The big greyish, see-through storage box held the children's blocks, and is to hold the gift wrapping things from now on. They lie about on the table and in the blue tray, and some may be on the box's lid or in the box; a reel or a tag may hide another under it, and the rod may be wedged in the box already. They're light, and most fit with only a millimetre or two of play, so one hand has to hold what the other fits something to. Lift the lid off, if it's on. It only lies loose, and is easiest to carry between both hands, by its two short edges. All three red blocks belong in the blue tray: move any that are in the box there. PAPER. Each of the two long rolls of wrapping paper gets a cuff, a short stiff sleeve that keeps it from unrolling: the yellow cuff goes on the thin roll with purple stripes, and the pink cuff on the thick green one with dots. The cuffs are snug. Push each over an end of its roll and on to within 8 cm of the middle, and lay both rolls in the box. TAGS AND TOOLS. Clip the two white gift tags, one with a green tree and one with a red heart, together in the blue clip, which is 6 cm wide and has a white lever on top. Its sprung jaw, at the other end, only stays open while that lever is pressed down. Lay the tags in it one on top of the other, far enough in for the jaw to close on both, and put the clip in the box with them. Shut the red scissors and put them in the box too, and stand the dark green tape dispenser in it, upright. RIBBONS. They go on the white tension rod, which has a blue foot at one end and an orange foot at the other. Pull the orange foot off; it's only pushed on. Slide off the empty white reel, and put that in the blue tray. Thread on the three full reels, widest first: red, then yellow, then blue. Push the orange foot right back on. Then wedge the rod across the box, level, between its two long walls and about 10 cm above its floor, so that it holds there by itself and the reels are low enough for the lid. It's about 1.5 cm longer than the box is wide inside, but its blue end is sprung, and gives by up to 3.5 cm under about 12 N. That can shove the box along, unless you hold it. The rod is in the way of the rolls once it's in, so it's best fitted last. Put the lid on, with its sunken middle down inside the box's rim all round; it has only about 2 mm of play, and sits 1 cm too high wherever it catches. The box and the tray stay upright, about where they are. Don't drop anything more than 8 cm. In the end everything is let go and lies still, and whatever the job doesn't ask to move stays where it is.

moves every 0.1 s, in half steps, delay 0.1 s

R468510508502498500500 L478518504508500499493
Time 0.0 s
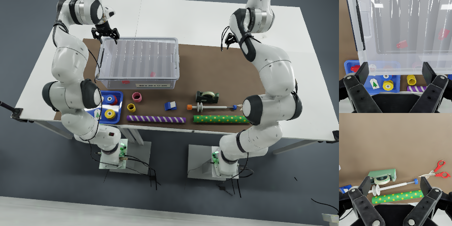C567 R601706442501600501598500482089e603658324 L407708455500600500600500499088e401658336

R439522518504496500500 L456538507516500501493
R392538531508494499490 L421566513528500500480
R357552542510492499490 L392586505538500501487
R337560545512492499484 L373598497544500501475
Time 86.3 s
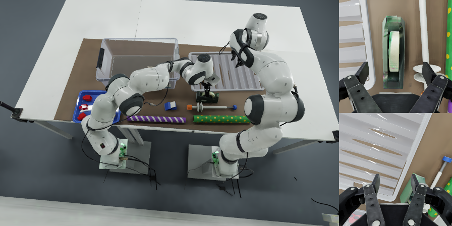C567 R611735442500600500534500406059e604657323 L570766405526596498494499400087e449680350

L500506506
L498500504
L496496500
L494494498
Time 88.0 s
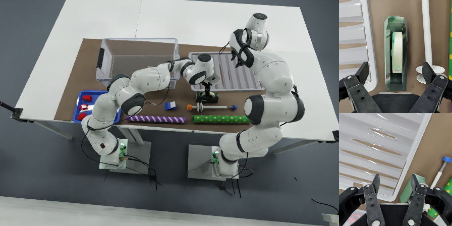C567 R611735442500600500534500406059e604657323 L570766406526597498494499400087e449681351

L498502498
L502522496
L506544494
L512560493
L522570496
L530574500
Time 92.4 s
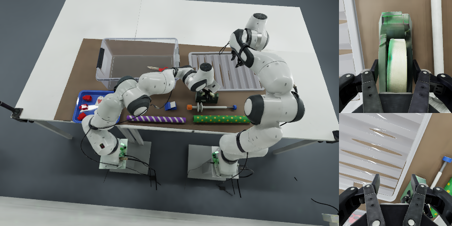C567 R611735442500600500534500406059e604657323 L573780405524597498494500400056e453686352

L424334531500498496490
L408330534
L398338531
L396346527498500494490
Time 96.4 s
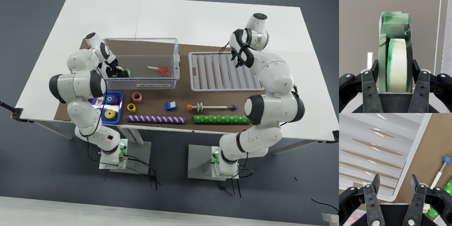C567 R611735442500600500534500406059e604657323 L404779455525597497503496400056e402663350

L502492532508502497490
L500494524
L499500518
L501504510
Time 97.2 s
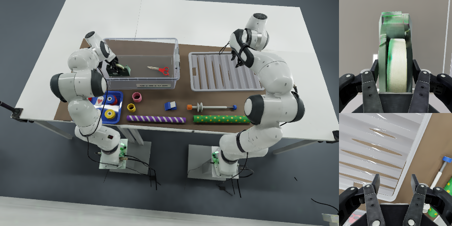C567 R611735442500600500534500406059e604657323 L404778459526597500502499400056e403663352

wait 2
L500506498
L500514498
L500522498
L500530498
L500534496
L500536496
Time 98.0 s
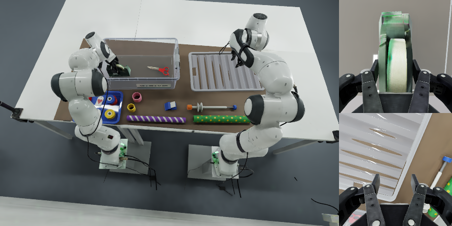C567 R611735442500600500534500406059e604657323 L404780460526597500502500400056e403664353

L500526494
L500518494
L502510494
L502504494
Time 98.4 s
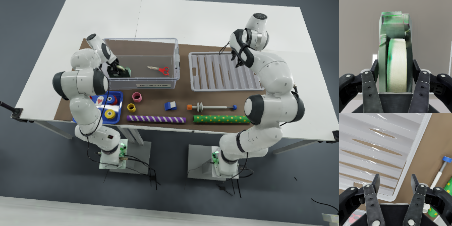C567 R611735442500600500534500406059e604657323 L404783460526597500502499400056e403665355

L502504494
L502504494
L502504494500498500522
L502502494500500500522
L500500494500500500522
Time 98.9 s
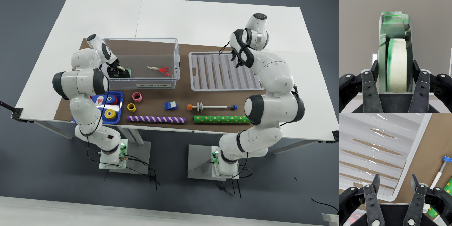C567 R611735442500600500534500406059e604657323 L404784460526597500502499400060e403665354

L500498494500500500518
L499502492500500500505
L499508490
L499512490
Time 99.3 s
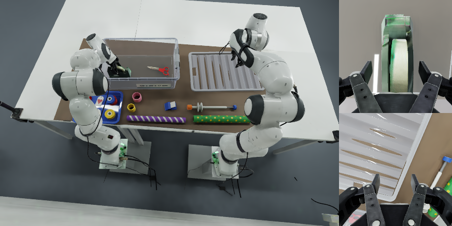C567 R611735442500600500534500406059e604657323 L404782460526597501502501400078e403664354

L499510490
L500506494
hold
hold
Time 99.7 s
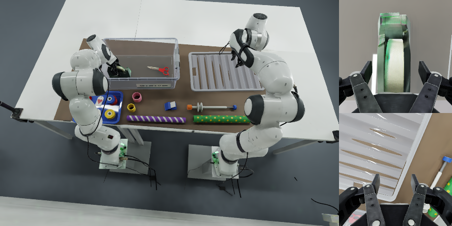C567 R611735442500600500534500406059e604657323 L404784459526597500502500400078e403664354

hold
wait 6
R475508482498502502500 L492470499
R447518464498506504500 L484440499
R407532436499510508500 L477400488492486499500
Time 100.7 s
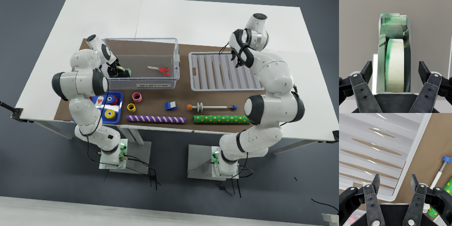C567 R610736440500600499534499406059e604657321 L404782459526596502502501400078e402663352

R372540415499514512500 L472370476484474497500
R353544398501516514500 L475370462474454496500
R346546390501516516500 L483384453468442494500
R348548386501518516500 L492410446462434495500
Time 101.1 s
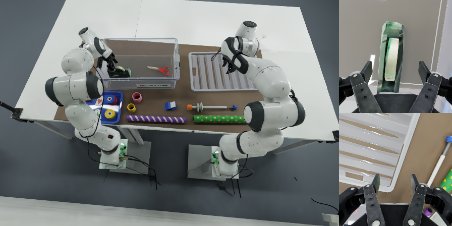C567 R591743429494600497529499404059e601656313 L403763456532595500520493402078e399661344

R352548388501518516500 L496430446460430495500
R354548390501518516505 L498440446458430495500
R354548392501518516505 L498440448458428495500
R354546394501520516507 L500440446458428495500
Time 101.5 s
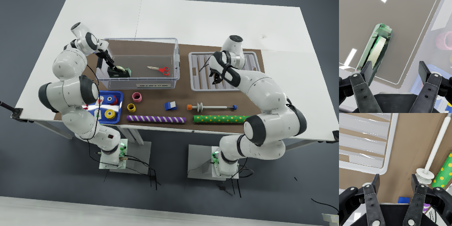C567 R569751413487599497523500403064e599655301 L404753448538592494550474418078e397658337

R354546394501520516500 L502438446460428495500
R354544394501520516500 L506442441458428495500
R354544394499518516500 L508448437457428493500
R355542396499518518500 L511458429453430493500
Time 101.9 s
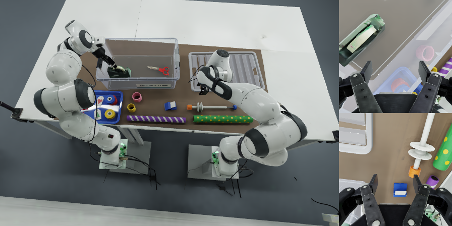C567 R547759398480598497515500401066e597656293 L405744440543590491574459446078e395657331

R355540398499518518500 L513466425451430493500
R355540398499518518500 L517474423450432495500
R355540398499518516500 L521480420448432496500
R353540398499518516505 L522488418446434498500
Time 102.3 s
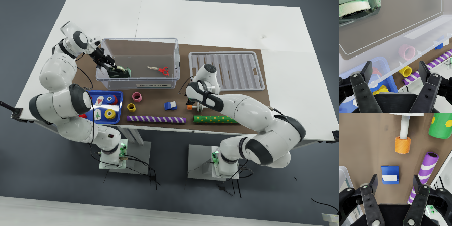C567 R525767383473596498508501400066e597657289 L407740430549586486585450484078e393657324

R351540398499518516505 L524492414446434498500
R353546404497518516506 L522494414444436498500
R353554408495516516500 L522494412444436498500
R379560434493512515500 L522492412444436498500
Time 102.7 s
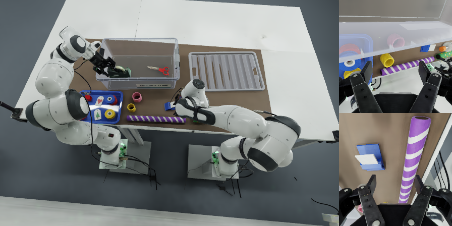C567 R505773368467594503500504400072e595657289 L410740419554582480583450524078e392657317

R403566457491510511500 L522492412444434498500
R437550480491508509500 L522490412444434498504
R453530491490506507500 L522490412444434498500
R462510495490504507500 L524490412444436498500
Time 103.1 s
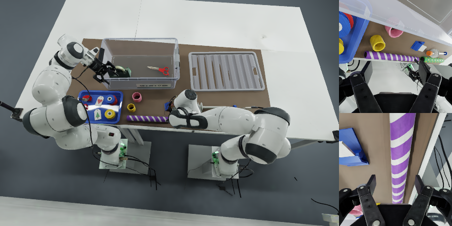C567 R498782363465594504497503400072e591656296 L412740407561576477570461560081e392657309

R464496494492504507500 L524490412444436498500
R468490496494502506500 L524498412442436498500
R470490496494504506500 L524506412442436498500
R474494494494502504500 L521542420448442498500
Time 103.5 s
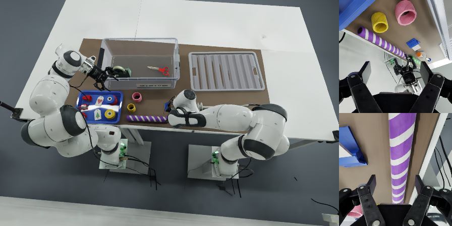C567 R496782363464593503497502400072e590656299 L415741395568569478547482586082e393659300

R481498493494502504500 L521576428454446497500
R490502495 L515616453468462498500
R498502496 L512646475480474499500
L513656491488486499500
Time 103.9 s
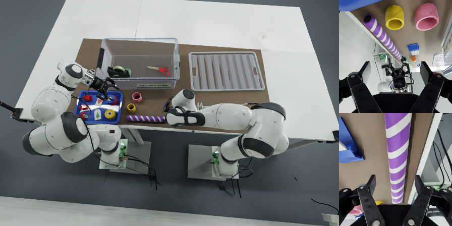C567 R493781362462593501495499400072e590656300 L417756386573566481529497596082e395659296

L512658499492492497500
L520630503492496497500
L530602502492498497500
L524560506492500499500
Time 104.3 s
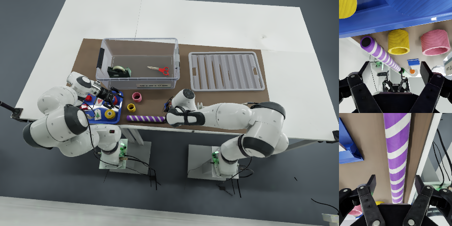C567 R493782362462593501495499400072e590656301 L421777384574565482525497597082e394658303

L515530511494500498500
L505510514
L499502516
L499500516
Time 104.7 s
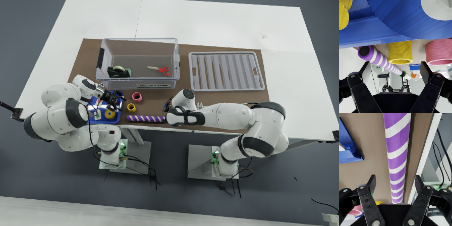C567 R493782362462593501495499400072e590656301 L422780383574565481526499597082e394657309

L499500516
L499500514
L497502512
L499502508
